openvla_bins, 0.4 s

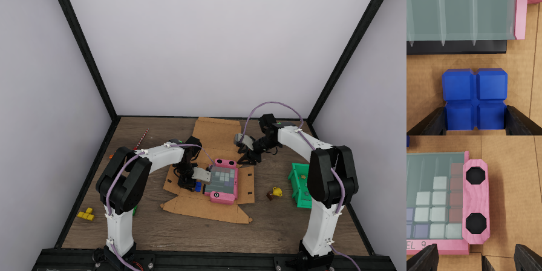R 162 94 872, -62 46 63, 15 -72 68, 55. L -45 214 858, 20 70 68, -14 71 -69, 42. Camera 804, 1 -68 -73

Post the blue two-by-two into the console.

128 128 128 128 128 128 163 131 130 129 128 128 128 105
